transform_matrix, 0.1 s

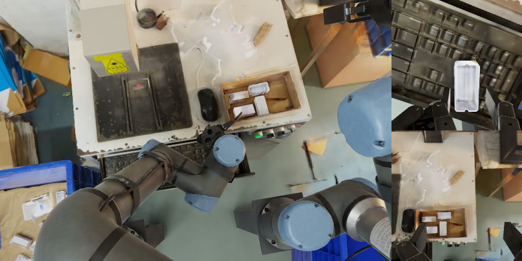R 382 -336 502, 47 -1 -88, 1 -100 2, 87. L 215 -97 -15, 5 -1 -100, 34 -94 2, 44. Camera 78 8 1013, 25 -4 -97, -17 -99 0
right matrix: 0.884 0.012 0.467 0.382 0.018 -1.000 -0.008 -0.336 0.467 0.015 -0.884 0.502; gripper: 0.087
left matrix: 0.938 0.343 0.045 0.215 0.343 -0.939 -0.006 -0.097 0.040 0.022 -0.999 -0.015; gripper: 0.044

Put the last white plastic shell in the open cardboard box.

left matrix: 0.937 0.348 0.040 0.217 0.349 -0.937 -0.010 -0.095 0.034 0.023 -0.999 -0.037; gripper: 0.054
